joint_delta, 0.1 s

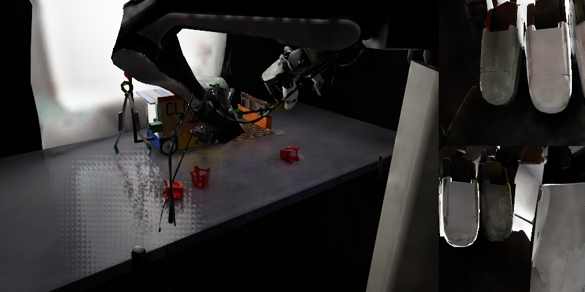R joints -26 -61 42 -86 -68 23, 431 -219 108, 15 10 -98, -98 17 -13, 14, tips 41 90 66, 42 50 71, 27 74 5, 41 73 -7, 56 69 -19. L joints 46 -79 59 153 74 -78, 466 23 109, 28 -75 -60, 70 -26 66, 30, tips 34 -100 74, 36 -45 77, 19 -74 13, 33 -75 -2, 47 -74 -14. Camera -288 583 412, 73 -56 -38, -61 -79 0

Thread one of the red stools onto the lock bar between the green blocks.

R500500500500500500486t500500500i500500500 L505496497503507498517t500500500i500500500
